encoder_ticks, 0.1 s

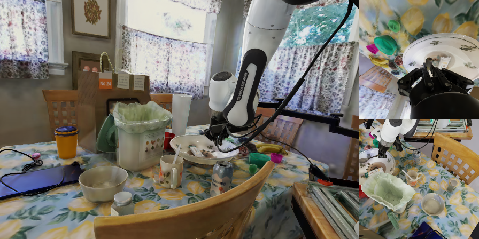R joints -6 37 -42 -129 -24 174 54, 379 -474 106, -6 -49 -87, 93 30 -23, 17. Camera 414 460 408, 15 -96 -22, -98 -18 8
1978,2466,1575,581,1776,4024,2663,17

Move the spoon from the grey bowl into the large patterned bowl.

1926,2597,1614,676,1805,4072,2689,0
